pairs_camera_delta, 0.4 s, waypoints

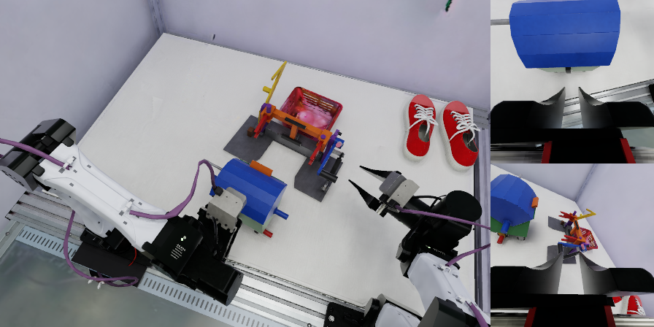R 247 28 718, -72 -59 37, 61 -79 -9, 35. L -39 146 724, 44 -30 85, 84 47 -27, 27. Camera 800, 1 -53 -85

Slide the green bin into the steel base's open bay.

R: position x=+0 y=+0 z=+0 grip=+1 | L: position x=+6 y=-20 z=+2 rotation rx=+3.3 ry=+2.3 rz=-2.1 grip=-1
